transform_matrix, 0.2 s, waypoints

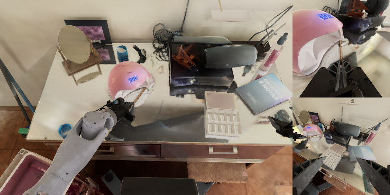R 355 -394 229, 74 30 -59, 39 -92 2, 82. L 513 119 8, 72 -46 -52, -54 -84 0, 3. Camera 13 5 860, 53 5 -84, 3 -100 -4
right matrix: 0.539 0.394 0.744 0.355 0.251 -0.919 0.305 -0.394 0.804 0.022 -0.594 0.229; gripper: 0.082
left matrix: 0.441 -0.539 0.718 0.513 -0.278 -0.842 -0.461 0.119 0.854 0.004 -0.521 0.008; gripper: 0.003

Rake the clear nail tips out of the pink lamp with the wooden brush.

left matrix: 0.413 -0.617 0.670 0.527 -0.326 -0.787 -0.523 0.108 0.850 -0.002 -0.526 0.006; gripper: 0.000
